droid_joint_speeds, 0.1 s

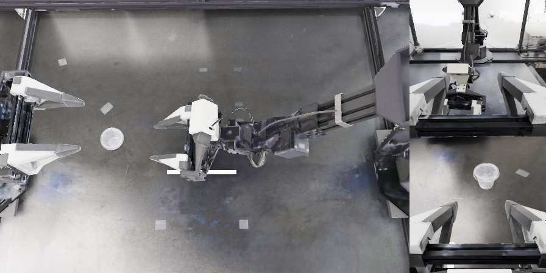R joints -7 27 30 -2 -38 1, 51 89 63, 7 94 -34, 100 -8 -1, 60. L joints 0 -55 70 -1 -14 1, 3 174 296, 1 -100 0, -100 -1 0, 60. Camera -172 -11 774, 31 1 -95, 0 -100 -1

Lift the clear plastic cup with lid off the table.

[-0.01, 0.26, -0.23, 0.00, 0.01, 0.01, 0.00, 0.00, 0.00, 0.00, 0.00, 0.00, 0.00, 0.00]
